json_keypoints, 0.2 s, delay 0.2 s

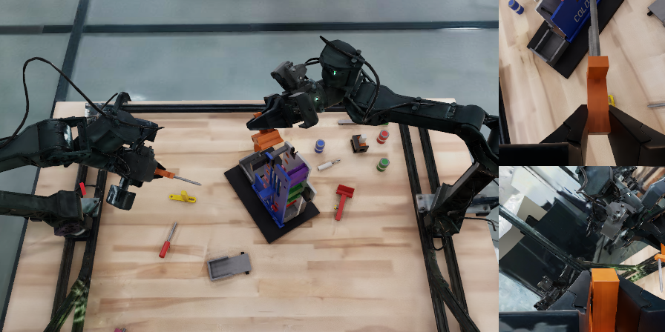R 91 8 378, -44 90 0, 55 27 -79, 12. L 64 218 228, 12 -57 -81, -88 31 -35, 13. Camera -310 11 1041, 43 1 -90, 0 -100 -1
{"right": {"points": [143.7, -99.7, 378.0, 82.1, 3.8, 390.9, 99.8, 12.5, 365.5]}, "left": {"points": [49.1, 287.1, 324.9, 49.3, 223.3, 222.0, 78.2, 213.2, 233.5]}}

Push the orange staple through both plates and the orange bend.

{"right": {"points": [171.4, -98.8, 367.8, 111.2, 4.8, 378.9, 120.9, 10.3, 362.3]}, "left": {"points": [43.0, 300.4, 321.0, 50.8, 235.5, 219.8, 68.3, 229.3, 227.2]}}
